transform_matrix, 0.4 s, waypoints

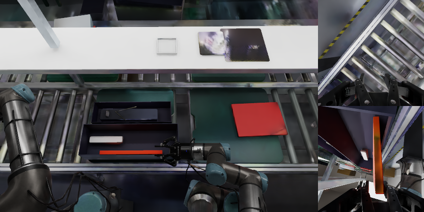R 237 26 199, 9 95 -30, -97 2 -23, 36. L 350 680 266, 0 0 -100, 77 64 0, 54. Camera -6 0 1153, 45 2 -89, 1 -100 -2
right matrix: 0.218 -0.972 0.087 0.237 -0.309 0.016 0.951 0.026 -0.926 -0.234 -0.297 0.199; gripper: 0.036
left matrix: -0.641 0.767 0.001 0.350 0.767 0.641 0.000 0.680 0.000 0.000 -1.000 0.266; gripper: 0.054

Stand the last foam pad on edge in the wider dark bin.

right matrix: 0.219 -0.972 0.086 0.236 -0.308 0.015 0.951 0.022 -0.926 -0.234 -0.296 0.199; gripper: 0.044
